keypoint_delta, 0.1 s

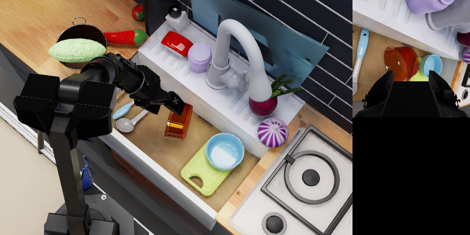R -18 838 333, 57 81 -14, 77 -58 -27, 56. Camera 861, 0 94 35, 100 0 0

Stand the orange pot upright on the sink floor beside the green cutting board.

R486515504526488490517474503
